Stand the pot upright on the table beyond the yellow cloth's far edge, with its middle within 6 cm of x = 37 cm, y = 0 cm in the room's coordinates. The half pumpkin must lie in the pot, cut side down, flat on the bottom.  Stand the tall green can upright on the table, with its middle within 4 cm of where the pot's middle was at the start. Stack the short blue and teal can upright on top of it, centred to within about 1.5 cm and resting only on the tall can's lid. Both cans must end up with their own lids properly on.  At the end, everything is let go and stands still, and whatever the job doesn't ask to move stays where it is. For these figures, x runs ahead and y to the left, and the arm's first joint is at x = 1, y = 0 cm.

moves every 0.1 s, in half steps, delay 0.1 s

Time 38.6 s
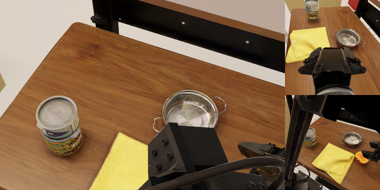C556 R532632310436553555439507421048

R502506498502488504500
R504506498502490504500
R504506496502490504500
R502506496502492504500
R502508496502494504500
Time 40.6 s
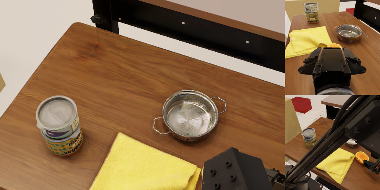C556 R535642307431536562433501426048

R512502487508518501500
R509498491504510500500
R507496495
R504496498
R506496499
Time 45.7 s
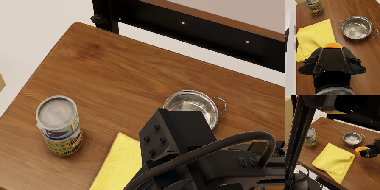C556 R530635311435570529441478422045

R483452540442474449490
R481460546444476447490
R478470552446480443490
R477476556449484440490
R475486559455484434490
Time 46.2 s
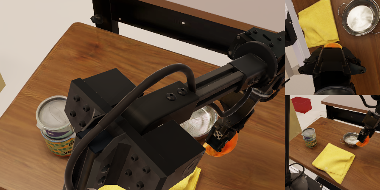C556 R529628319472593476438463431045

R473492561460486431490
R471504561466486430490
R470514563470484428490
R473530555472484428490
R476542552474484430490
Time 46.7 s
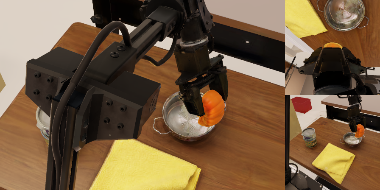C556 R526627331531579447425486436045

R482544532478486451490
R488542517482490468490
R493526505490496481490
R498518500491498489490
R500504500497498494490
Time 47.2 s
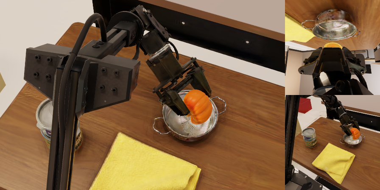C556 R524636337557557441428501431045

hold
R502494500
R504494500
R504494500
R502496498
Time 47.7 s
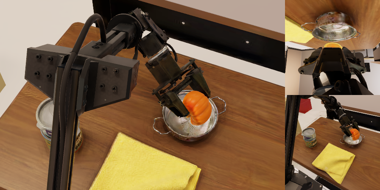C556 R524637337558556441428501431045

R500496498
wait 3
R502506502
R502510504
R502508502
R504512502
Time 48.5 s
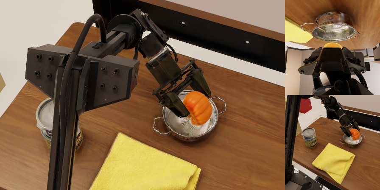C556 R524637337558555440428501431045

R504516504
R504514502
R504514502
R504514502
R502514502
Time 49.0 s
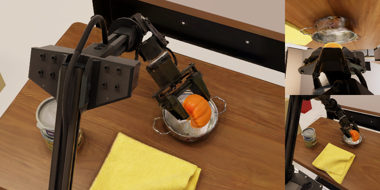C556 R524640337558554439427501431045

R502516500
R504518502
R504514502
R502516504
R504518504
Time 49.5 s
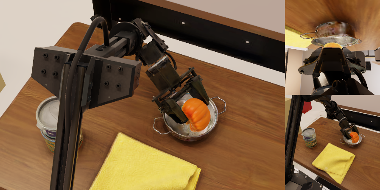C556 R524642337558553438427500432045

R504516502
R502514504
R504516504
R504516502
R502516502
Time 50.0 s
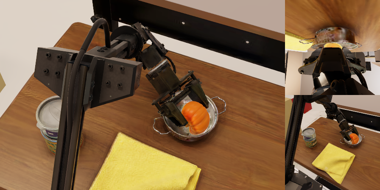C556 R524645337558553438427500432045

R502518502
R504516502
R504510504
R502508504
R500500500500500500490
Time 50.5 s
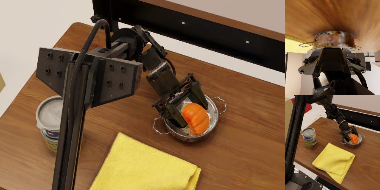C556 R524646337558553439427501431045

R500500500
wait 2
R500502502502498500514
R502500502502498500505
R500496502
R498494502
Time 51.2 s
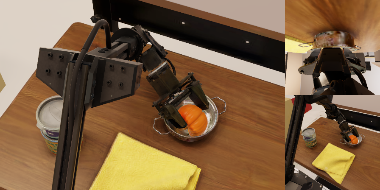C556 R524646337558553439427501431048

R495478505
R493460509
R482436502
R472418497
R469426490
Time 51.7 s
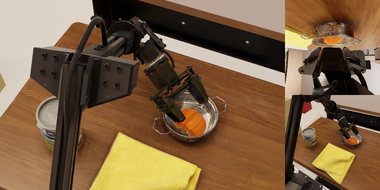C556 R522637338559553439427502431048

R470444482
R480470486
R489486495
R494498497
R496500498
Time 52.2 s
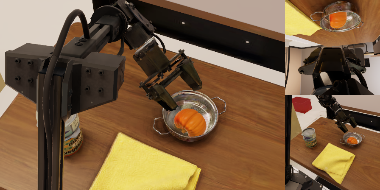C556 R519629336561552440428504430048

R496500498
hold
hold
hold
hold
hold
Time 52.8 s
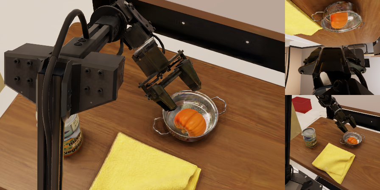C556 R518629336560553440428503430048

hold
hold
hold
hold
hold
